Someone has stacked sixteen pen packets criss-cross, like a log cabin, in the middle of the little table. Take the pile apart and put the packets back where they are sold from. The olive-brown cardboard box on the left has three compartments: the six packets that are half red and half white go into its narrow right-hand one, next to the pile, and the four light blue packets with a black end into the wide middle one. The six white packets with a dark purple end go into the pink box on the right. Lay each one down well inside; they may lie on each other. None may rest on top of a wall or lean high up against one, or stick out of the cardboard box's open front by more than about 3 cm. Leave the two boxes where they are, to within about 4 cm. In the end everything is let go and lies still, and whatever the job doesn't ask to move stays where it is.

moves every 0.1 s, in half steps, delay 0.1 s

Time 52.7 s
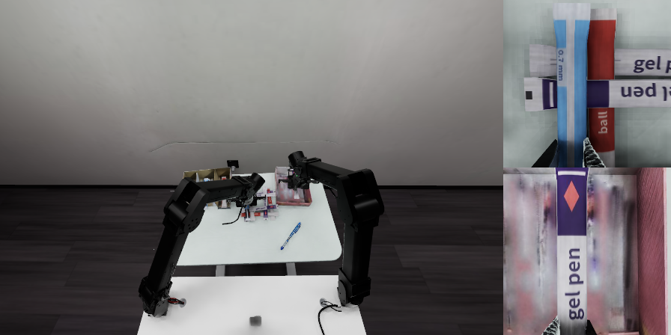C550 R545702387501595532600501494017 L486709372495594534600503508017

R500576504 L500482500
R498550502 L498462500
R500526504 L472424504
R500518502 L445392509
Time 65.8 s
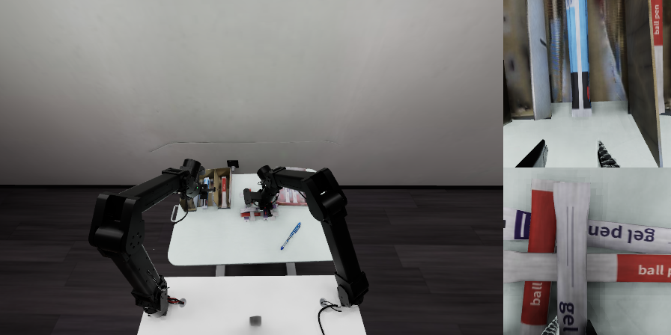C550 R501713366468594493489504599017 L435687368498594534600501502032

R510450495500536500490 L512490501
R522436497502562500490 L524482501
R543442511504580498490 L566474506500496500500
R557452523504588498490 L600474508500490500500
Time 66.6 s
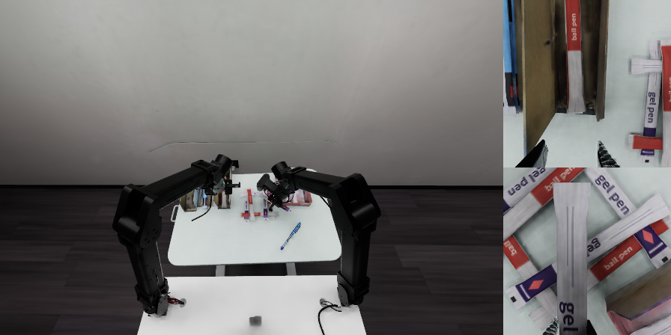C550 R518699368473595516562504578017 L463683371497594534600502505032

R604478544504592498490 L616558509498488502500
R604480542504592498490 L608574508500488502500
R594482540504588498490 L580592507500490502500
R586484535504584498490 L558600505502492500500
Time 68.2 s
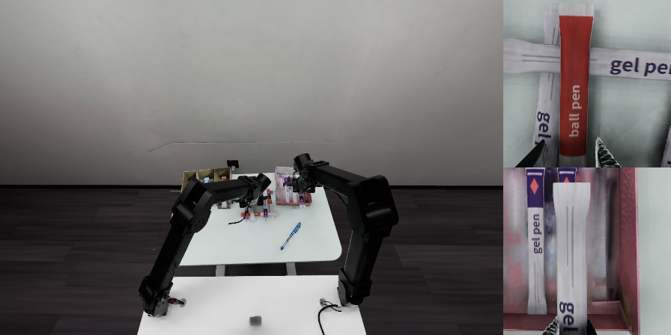C550 R548694379501595532600501494017 L490711372493594533599503513032

hold
hold
hold
R499498512 L500500500502500498476
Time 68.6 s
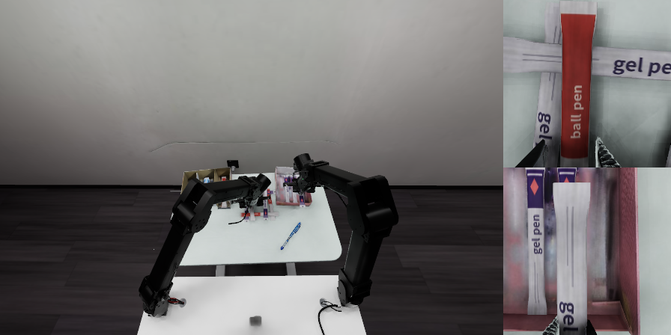C550 R547694379501595532600501494017 L490711372493594533599503513032

R497498524 L500500500500500500476
R493504552 L500500500500500500486
R492514568 L500498500500500500492
R495544558 L498500498500500500493
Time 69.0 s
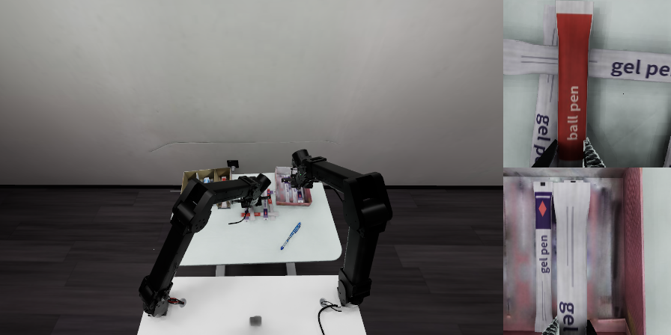C550 R546693386500594534600502494017 L490711373493594533599503513017

R498572540 L500500498500500500493
R499584518 L500482500
R499578510 L498466502
R500556506 L469436510500502500490
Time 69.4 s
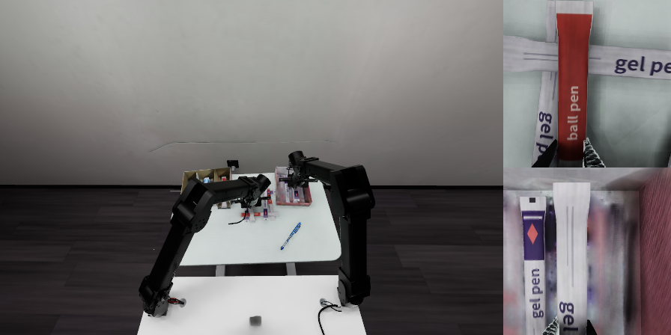C550 R545706392501595532600501493017 L490711372492594533599503513017

R500544504 L443414521
R500526502 L408412529500506500490
R502518500 L392424528498508500490
R502512498498500500514 L390440524496510500490
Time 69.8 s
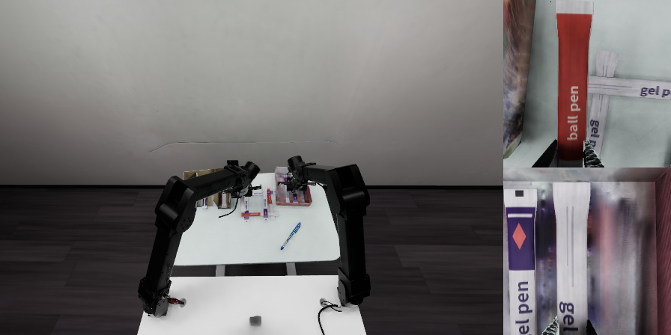C550 R545712393501594533600501494017 L474694378493594534599503513017

R502510498498500500505 L399446522498510498490
R502508498 L429464516498510498490
R502508498 L455476509498510500490
R502494498 L486492499496508498490
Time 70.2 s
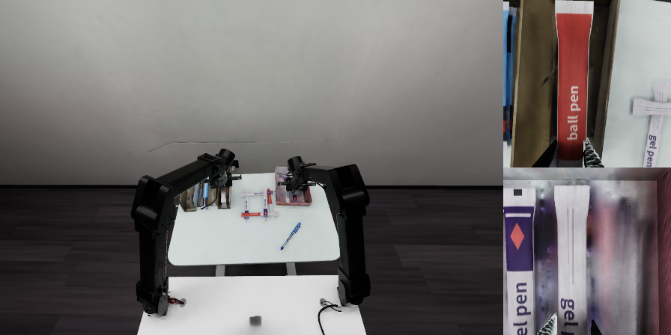C550 R545713393501594533600501493022 L458686382493594534599503511017

R500478498 L498494498498506498490
R479448485 L506496498
R457420477 L506496498
R426414464500498500513 L506496498
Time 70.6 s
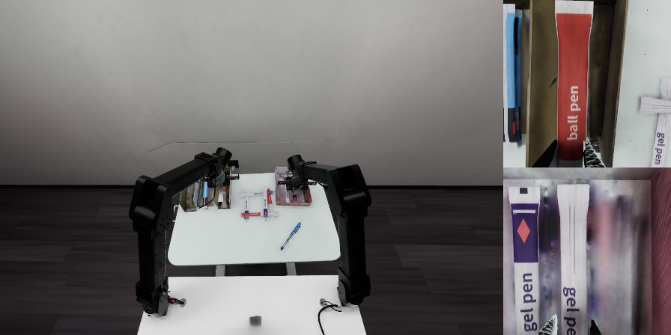C550 R542705391501594533600501494022 L457686382494594533600503509017

R409424453498498500513 L506496498
R399448440496500500508 L506498498
R395462440
R401502442
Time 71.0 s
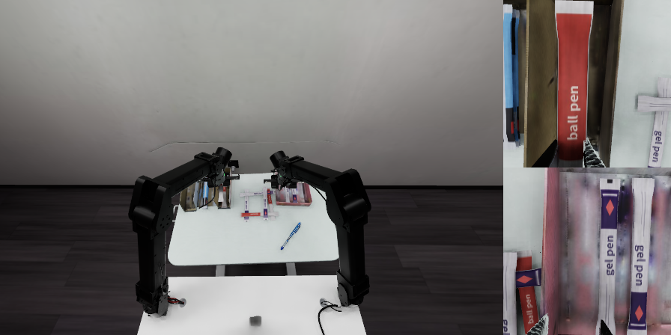C550 R525695384500595533600501497034 L458686382495594533600502508017

R409532449500502500500
R438572464
R463596478
R486584493
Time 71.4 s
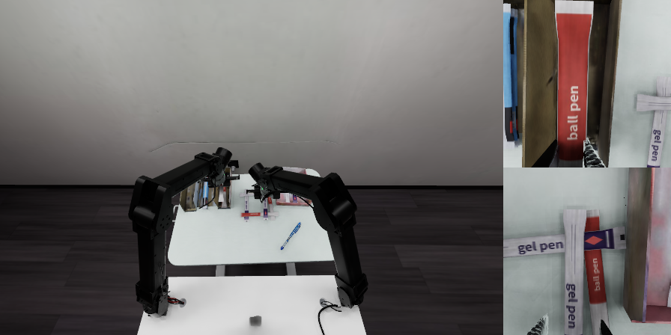C550 R508702374500595532600501498034 L458686382495594533600502508017

R498562502
R500534506
R500522502
R502512500
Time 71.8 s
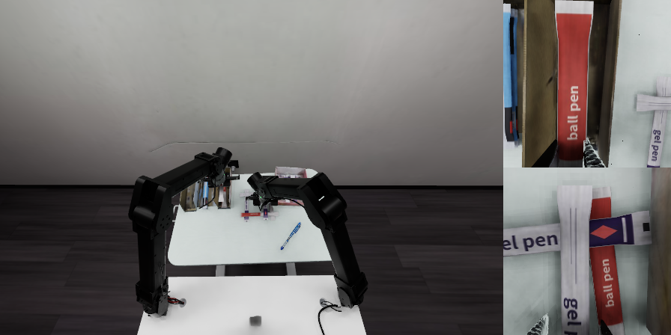C550 R508713374500594533600501496034 L458686382495594533600502508017

R504508500
R504506498
R504504498
R504504498
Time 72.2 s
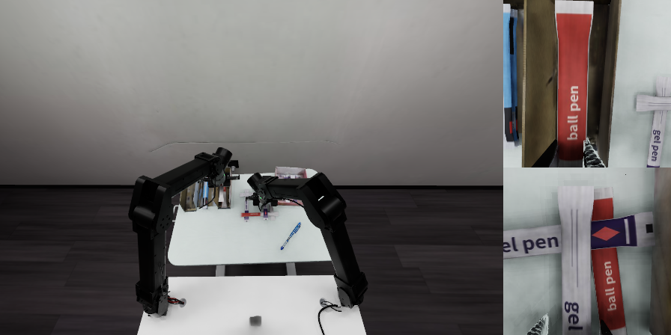C550 R508713374500594533600501496034 L458686382495594533600502508017

R504504498
R504504498
R502504498
hold
hold
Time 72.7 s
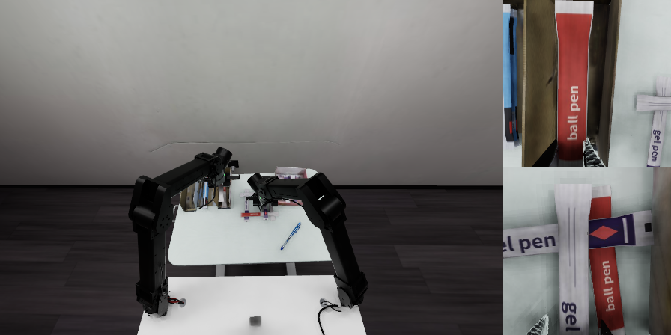C550 R508714374501594533600501496034 L458686382495594533600502508017

hold
hold
R500500500498500500476 L500508504494500500490
R500500500498500500476 L499518510488500499490
R500500500500500500485 L497546522478500499490
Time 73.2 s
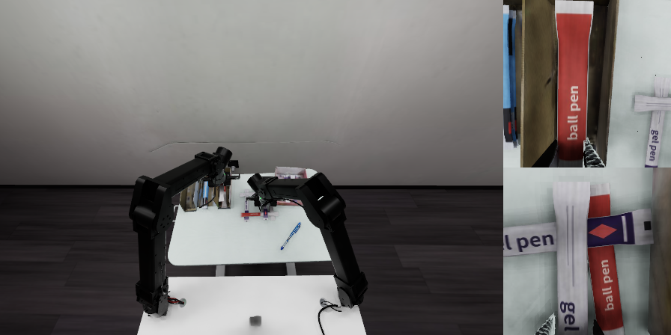C550 R508714374501595533600500496021 L459686383496594533600501508017

R498500502500500500493 L492572528468500500490
R498498502500500500493 L490574525464502500490
R500498502500500500493 L491566519464502498490
R500484500 L494546508474502498490
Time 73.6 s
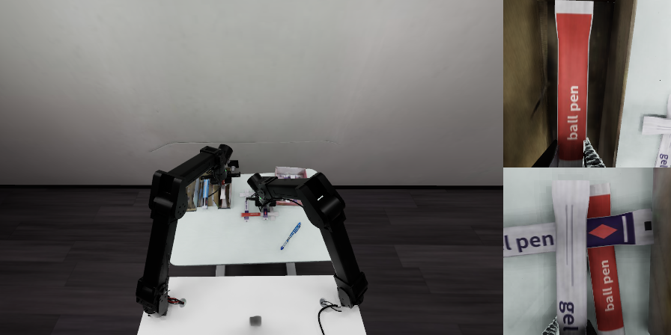C550 R508714374501595532600500496017 L458697390497599517600501508017

R498470500 L494536496480502501490
R510434503 L498522492488500501490
R520402507 L498516494494500502490
R557402511 L496512494496500502514
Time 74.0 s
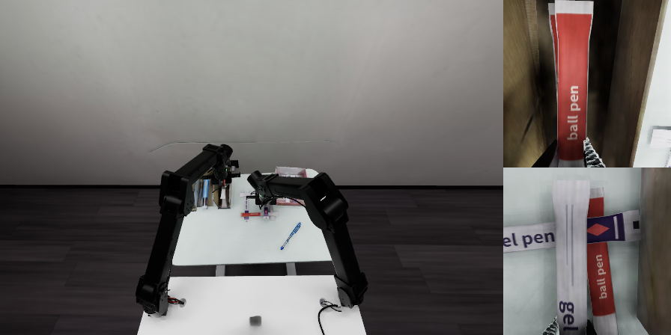C550 R509704374502595532600500495017 L458702391498600508600501507017

R591420511 L496510496496500500505
R620454509498500500490 L496510496
R626474509 L496510496
R616492511 L496490496498502502500
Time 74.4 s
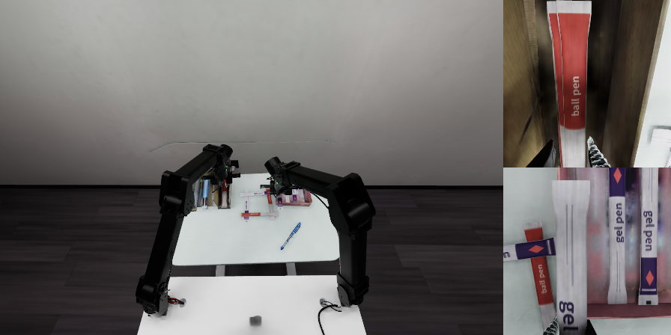C550 R527694377502595532600500493017 L458702391499600507600501507022

R607500514 L498472494500504502500
R574500510 L517444481510528501500
R544498509502494502490 L538422468520550501500
R512496507502494502490 L569434458524574497512
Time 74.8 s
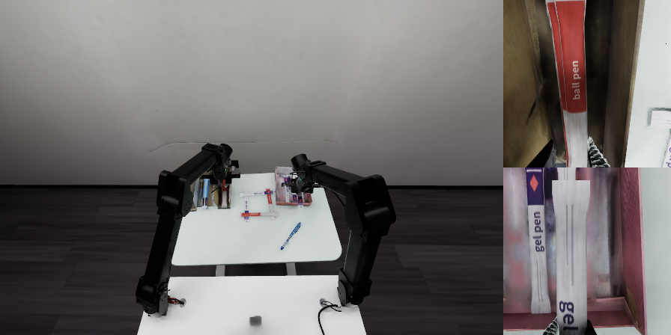C550 R547694378502595531600500492017 L459696388499600509600501497022

R500496504 L583462451524584495512
R496496502 L588500441518590493507
R496496502 L592514441517590491500
R496496502 L596528444513590489500
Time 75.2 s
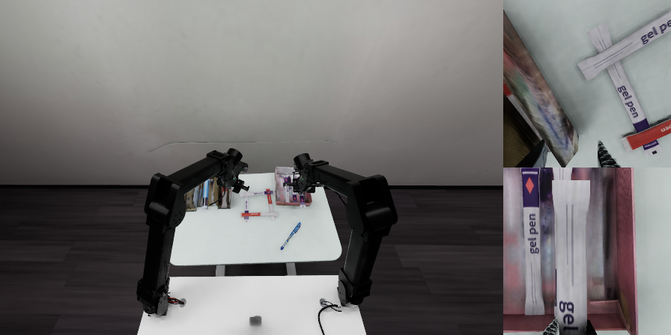C550 R548694379502595531600500493017 L474691377510598519585501448032

R496496502 L596536442511592489500
R498496500 L592546441509592488500
L588552443507592488500
L573554452504588492500
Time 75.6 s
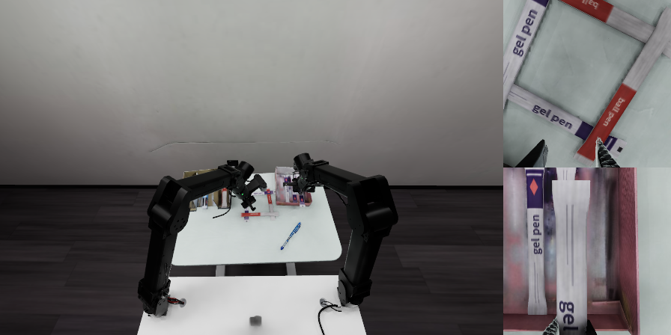C550 R547694379501595532600501494017 L492699364529595512537501407033

L557552459500584494500
L533548478500552496500
L513550489500522496500
L504538496500506498500
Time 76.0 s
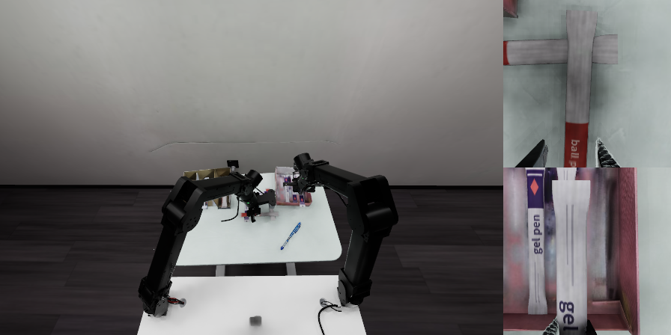C550 R547694379501595532600501494017 L498709359533594501502501400033

L504524498
L504510500
L502506498
L500506496
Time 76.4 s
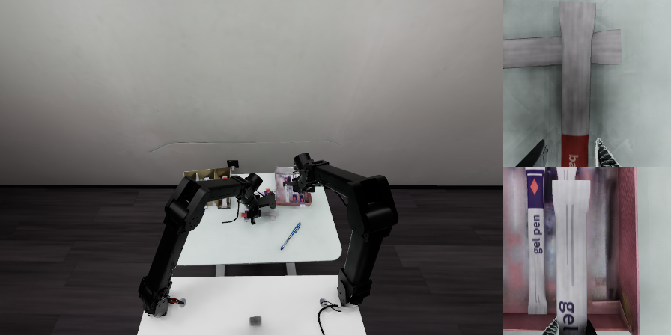C550 R547694379501595532600501494017 L499712359533594502502501400033

L500504496
L502504496
L502504496
L500504496
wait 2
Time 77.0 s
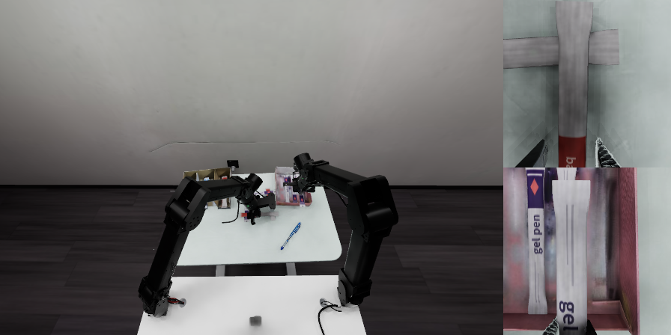C550 R547694379501595532600501494017 L499712359534594501502501400033

hold
hold
R493500510 L500502500500500500476
R485498521 L500502500500500500476
R467506548 L500500500500500500486
